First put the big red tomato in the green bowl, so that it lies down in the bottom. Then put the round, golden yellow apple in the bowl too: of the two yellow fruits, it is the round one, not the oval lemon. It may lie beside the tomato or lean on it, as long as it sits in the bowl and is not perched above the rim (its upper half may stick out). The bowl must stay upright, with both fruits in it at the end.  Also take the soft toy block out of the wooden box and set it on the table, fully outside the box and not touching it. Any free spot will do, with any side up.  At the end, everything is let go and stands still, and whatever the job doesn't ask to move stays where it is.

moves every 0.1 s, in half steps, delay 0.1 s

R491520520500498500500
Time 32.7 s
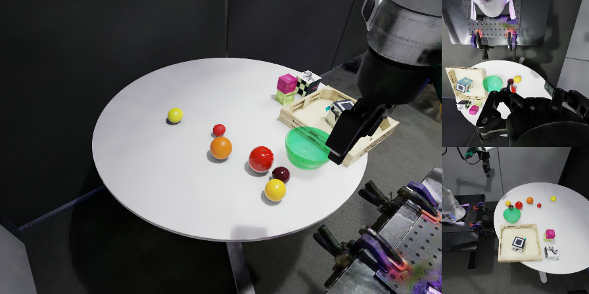C545 R552572321503600507423507437088e649473258

R485540540497496501500
R482550551
R480560564497494498500
R478564572497492498500
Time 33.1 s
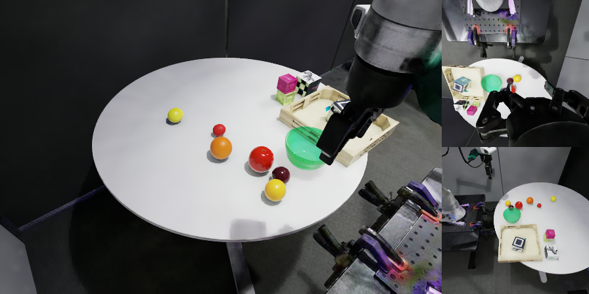C545 R549578325502600507423506436088e644471262

R473568576496490499500
R477550559496492499500
R473548561496492499500
R469548566497492501500
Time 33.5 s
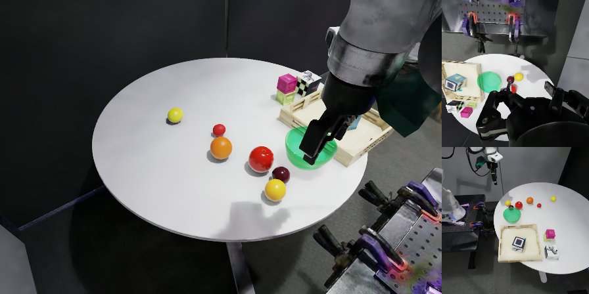C545 R547588334501600505425504434088e634468271

R467554574497492501500
R473544561498492499500
R472550563497492498500
R469552566497492501500
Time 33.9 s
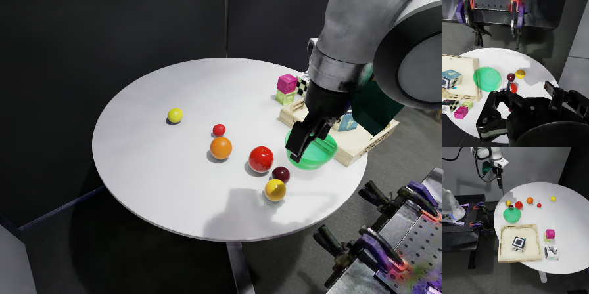C545 R544595342501600504427504432088e626467281

R467560574497492501500
R473548561497492501500
R472552566496492499500
R470554569497492501500
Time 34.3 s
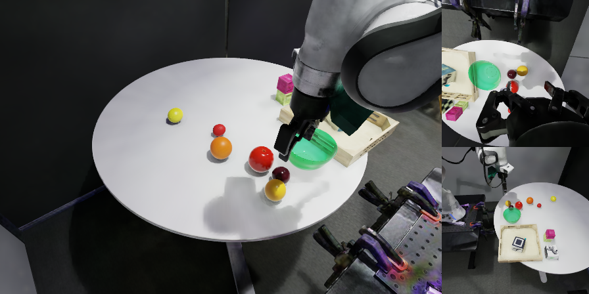C545 R541603349500600503429502430088e618468292

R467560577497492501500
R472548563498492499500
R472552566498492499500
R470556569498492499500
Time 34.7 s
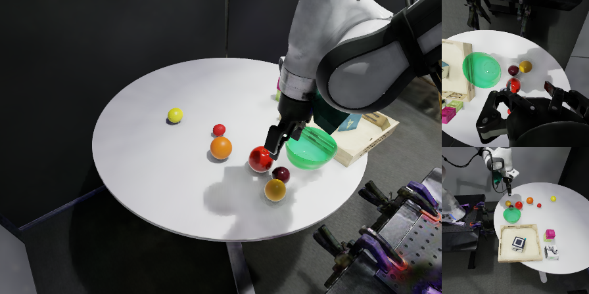C545 R538611357500600501431501428088e611471302

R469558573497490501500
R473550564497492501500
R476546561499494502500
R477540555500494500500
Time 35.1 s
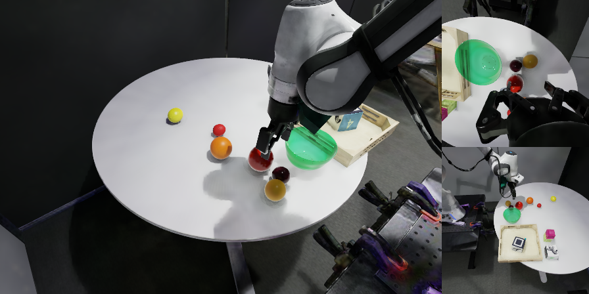C545 R535619365500600500432500426088e605476312

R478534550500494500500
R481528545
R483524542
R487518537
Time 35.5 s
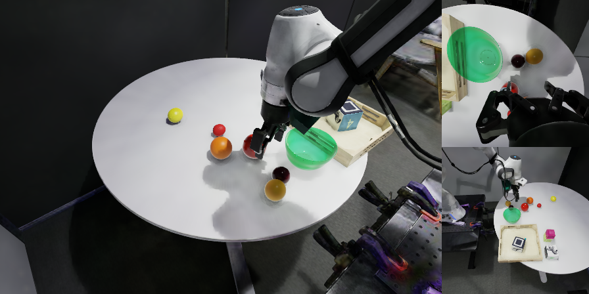C545 R532623369500600499433499426088e602479317

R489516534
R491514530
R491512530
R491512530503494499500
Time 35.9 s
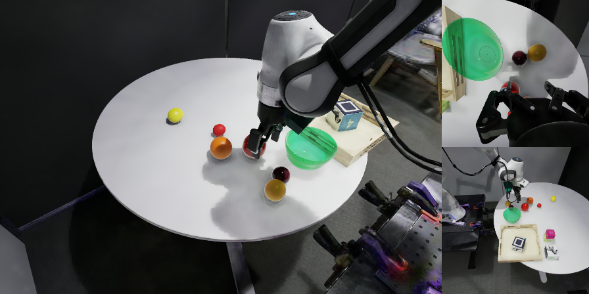C545 R531626372500600499433499426088e600482320

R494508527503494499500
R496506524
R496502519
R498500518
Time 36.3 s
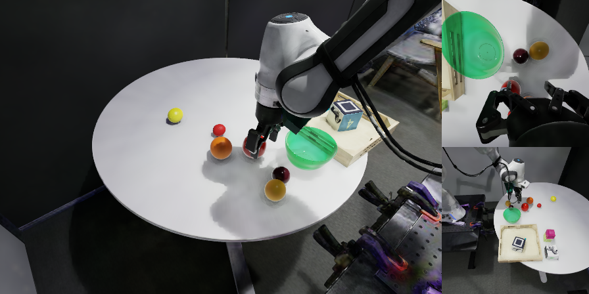C545 R530627373500600499434499425088e599483322

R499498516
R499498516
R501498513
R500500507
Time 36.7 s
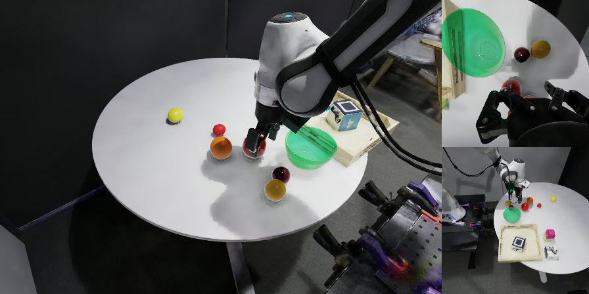C545 R530627375500600500435500424088e599483322

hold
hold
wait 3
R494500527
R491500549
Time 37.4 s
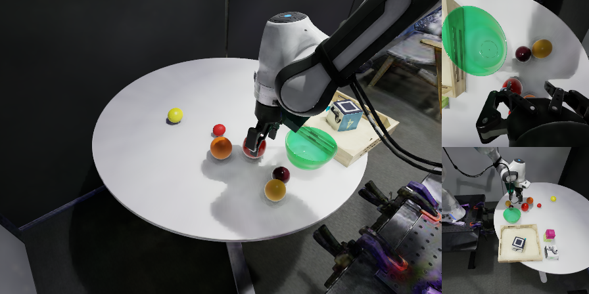C545 R530627376500600500435500424088e599484323

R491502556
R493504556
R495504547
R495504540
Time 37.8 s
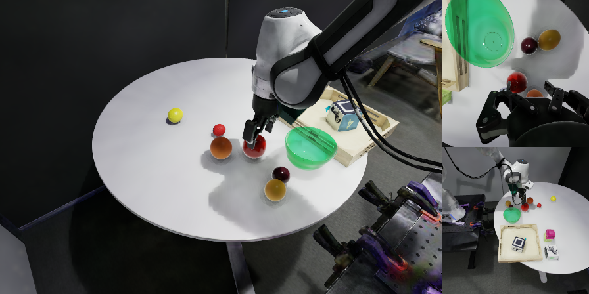C545 R529627384499600501435500424088e598486326

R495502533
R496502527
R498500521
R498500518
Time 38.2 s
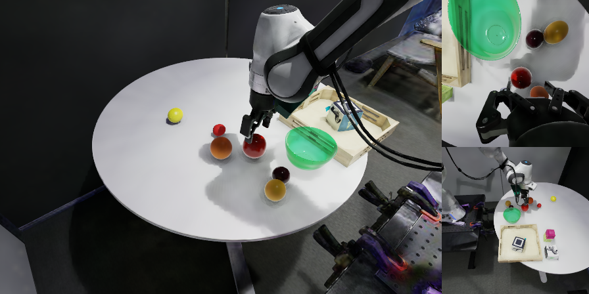C545 R527627389499600501435500424088e597488328

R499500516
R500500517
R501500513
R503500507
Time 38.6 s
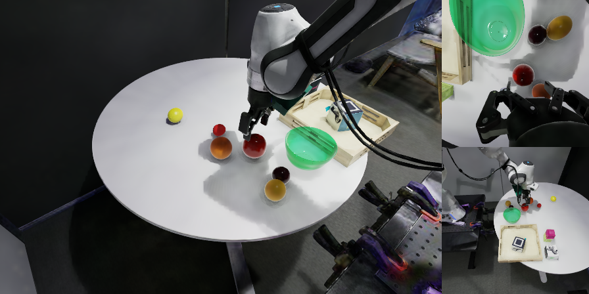C545 R527627392499600501435500424088e597489329

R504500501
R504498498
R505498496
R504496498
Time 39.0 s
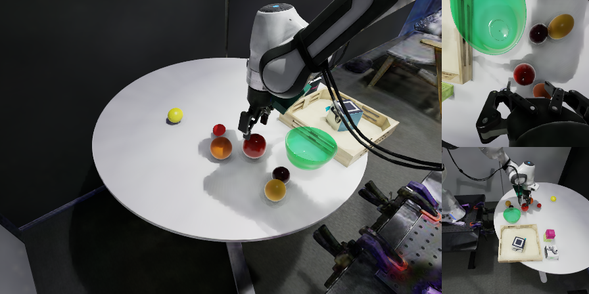C545 R527628393499600500435500424088e597490330

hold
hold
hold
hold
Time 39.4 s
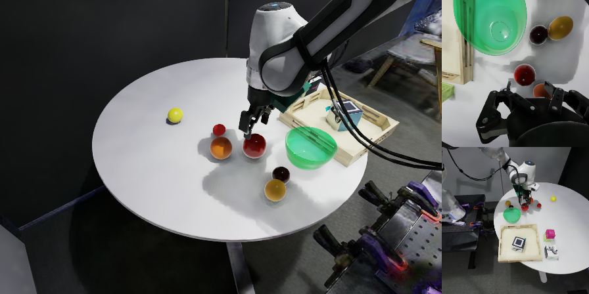C545 R527627393500600500435500424088e596490330

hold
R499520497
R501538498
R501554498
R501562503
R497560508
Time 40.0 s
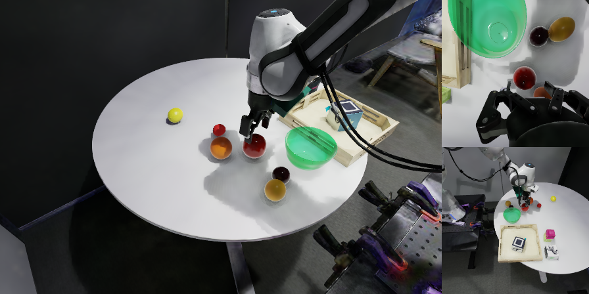C545 R528633391501600498435499424088e595492332

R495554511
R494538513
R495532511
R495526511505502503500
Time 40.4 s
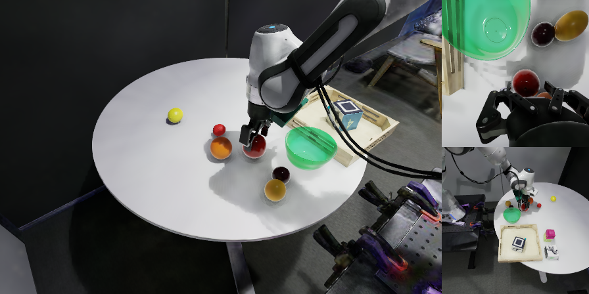C545 R528639391501600497436499424088e594496335

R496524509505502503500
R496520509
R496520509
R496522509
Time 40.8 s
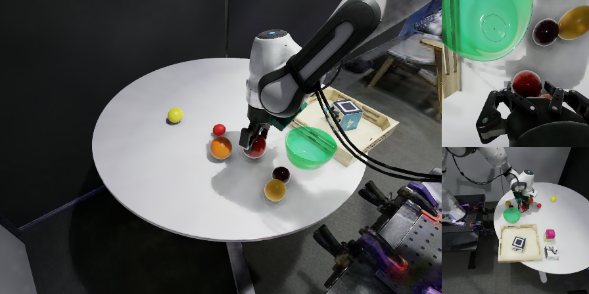C545 R528642391500600497435498424088e593497336

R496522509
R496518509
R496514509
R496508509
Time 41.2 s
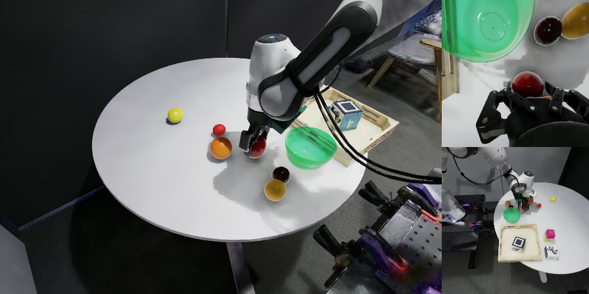C545 R528644391500600497435498424088e593499337

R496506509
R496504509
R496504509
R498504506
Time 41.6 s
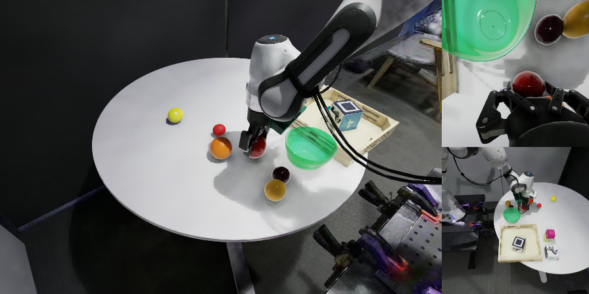C545 R528645392500600498436498424088e592499337

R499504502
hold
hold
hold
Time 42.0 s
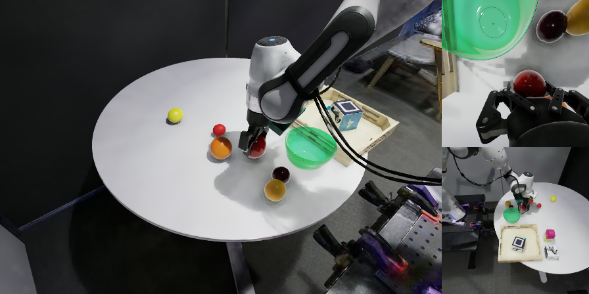C545 R528645392499600499435499424088e592499337

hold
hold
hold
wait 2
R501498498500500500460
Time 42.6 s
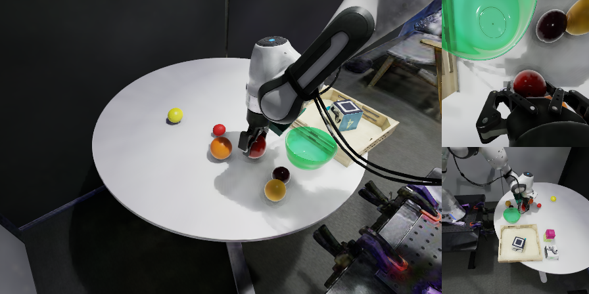C545 R528645392499600500435499424088e592499337

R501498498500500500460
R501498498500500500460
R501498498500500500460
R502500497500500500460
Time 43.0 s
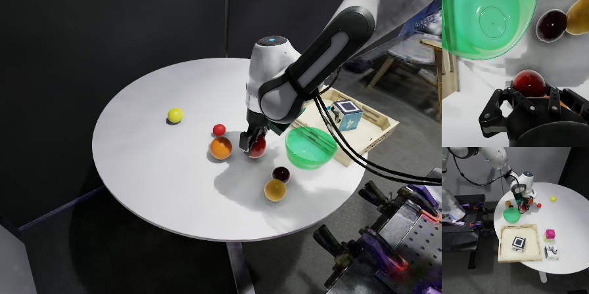C545 R528645392499600500435499424074e592499336

R502500497500500500460
R502500497500500500460
hold
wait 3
R502464497
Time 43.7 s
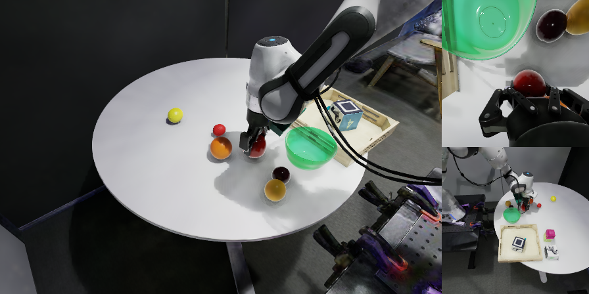C545 R528645392499600500435499424074e592498336

R504428498
R515396496498506499490
R526376491498514499490
R537384484496528499490
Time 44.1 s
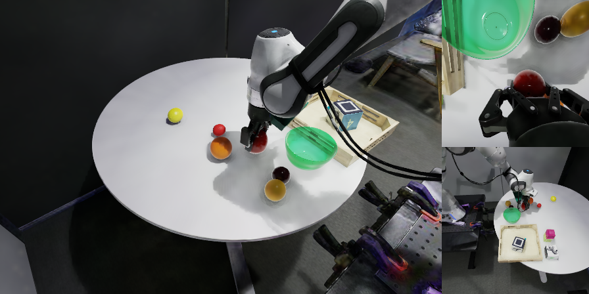C545 R529636393500600501433501425074e595494333

R545400477494540501490
R554422471494546501490
R559438470494550501490
R566450470496552502490
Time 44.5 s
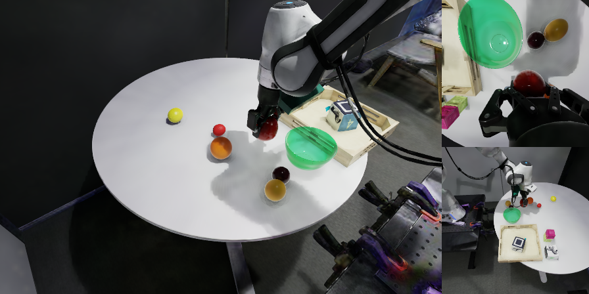C545 R536624391500600501419500441074e601485325

R570454472497552501490
R571460474497552501490
R570464472498552503490
R570472472498552503490
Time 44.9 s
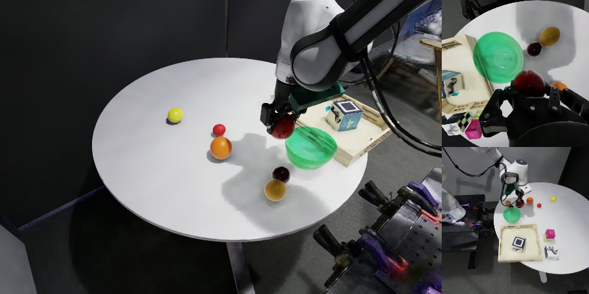C545 R547620387501600500407501464074e606479319

R568476474499552504490
R565482476499550504490
R558486479499546504490
R543488486499538504490
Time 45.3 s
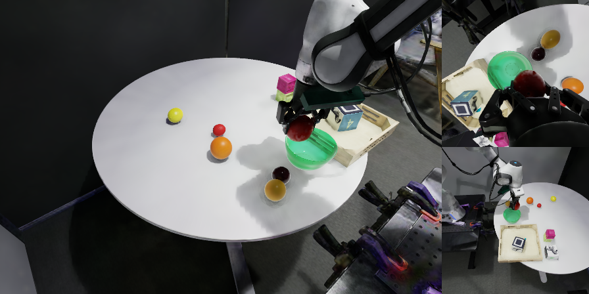C545 R558619383502600500401502489074e610475314

R534488489501530506490
R524488492501522506490
R521490495501516506490
R517488497499514504490
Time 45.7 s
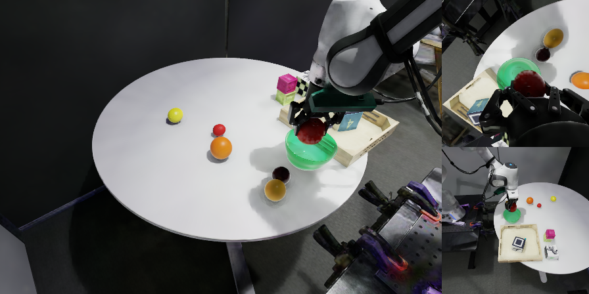C545 R564619381501600500400501502074e612474312

R513488499499512504490
R511488502499510504490
R511488502501510506490
R511490502501510506490
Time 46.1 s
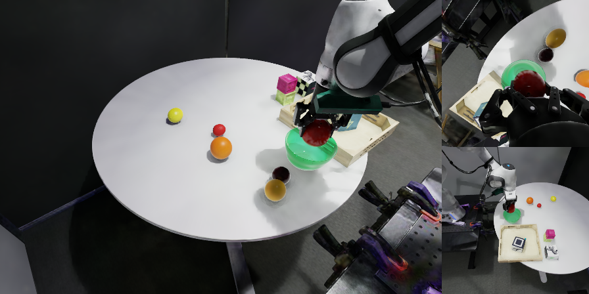C545 R567620380501600500400501506074e614473311

R505490503501508506490
R498488506501504503490
R494486508
R492486509
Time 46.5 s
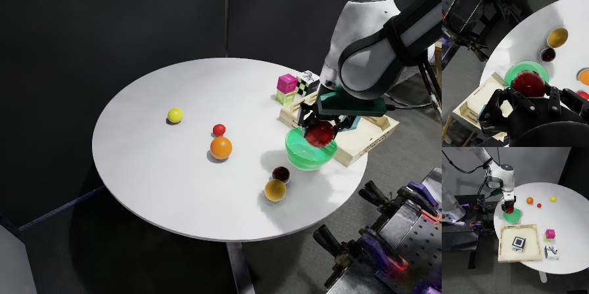C545 R569620379501600500400501509074e614472310

R492488509
R492488509
R492490509
R493492507
R494496505
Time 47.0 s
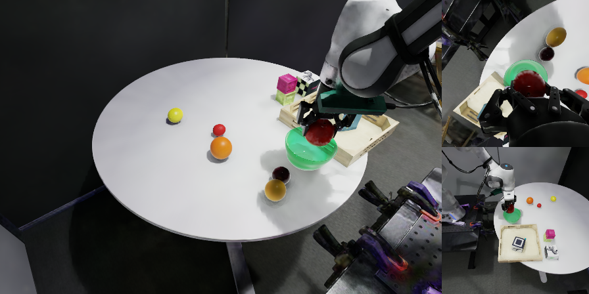C545 R568618380500600501400500509074e615472309

R496498502
hold
hold
hold
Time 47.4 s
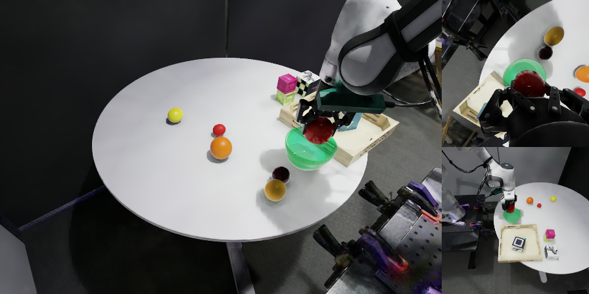C545 R568618380500600501401500510074e615472309

hold
hold
hold
hold
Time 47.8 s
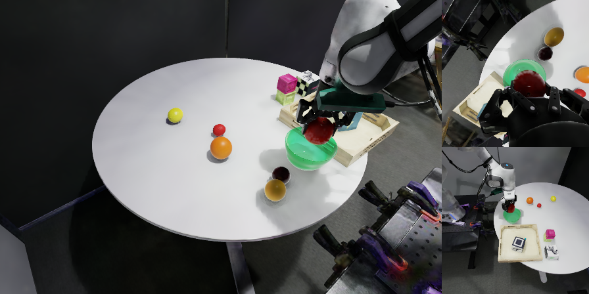C545 R568618380500600500400500509074e615472310

R501526503
R498548503
R498566503
R495576507
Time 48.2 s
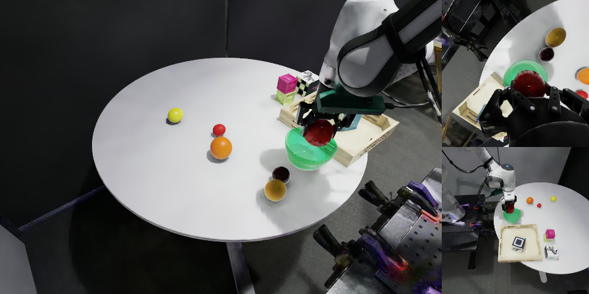C545 R568621379501600499400501509074e613473312

R494576508
R493572510
R493564510
R493556510
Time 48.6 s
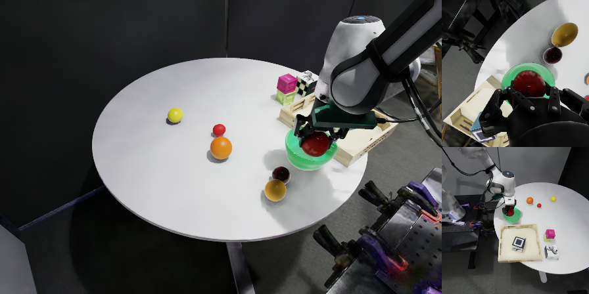C545 R568632379501600498400501509074e609477318

R493542510
R495536511
R495530511
R496528509
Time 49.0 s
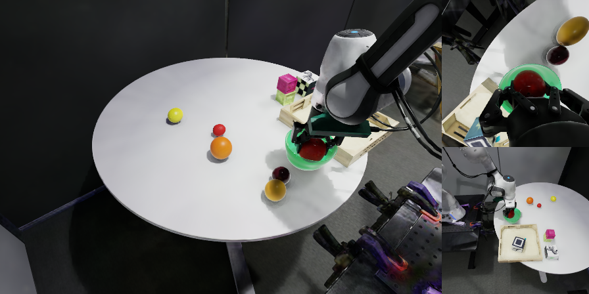C545 R568637379501600498400501509074e606480323

R496522509
R497522508
R497522508
R497524508
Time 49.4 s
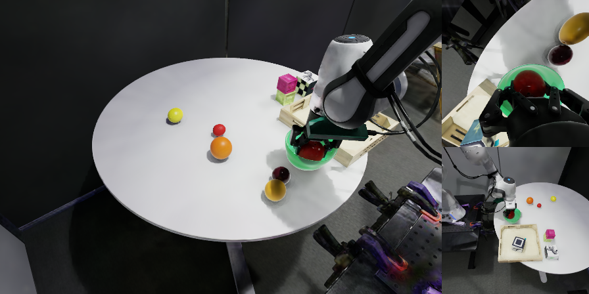C545 R568640380500600498400501509074e605482325

R497520508
R497516508
R497510508
R497506508
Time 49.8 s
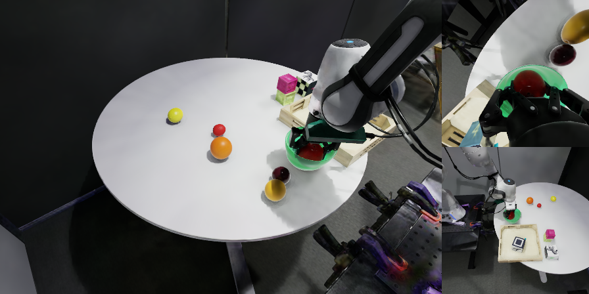C545 R568641380501600498400501509074e604483326

R498506506
R498506506
R501506503
R502504501
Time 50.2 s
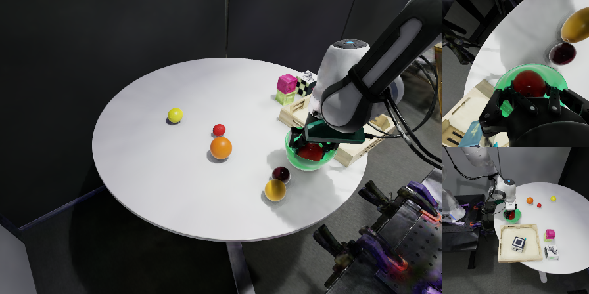C545 R567642380500600499400500509074e604483326

hold
hold
hold
hold
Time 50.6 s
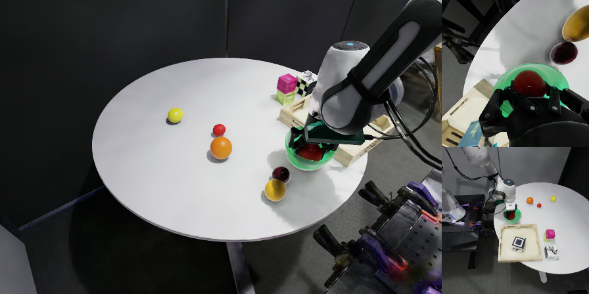C545 R568642381500600500400500509074e604484327

hold
hold
hold
hold
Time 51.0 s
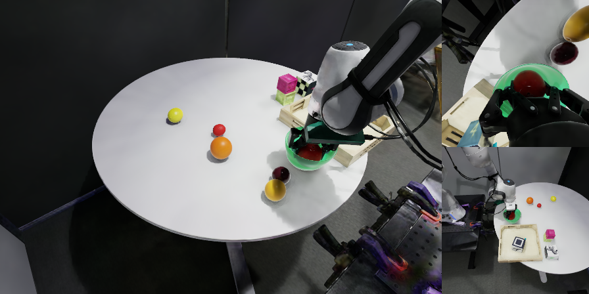C545 R568642381500600500400500509074e604484327

hold
hold
hold
R500496500500500500514
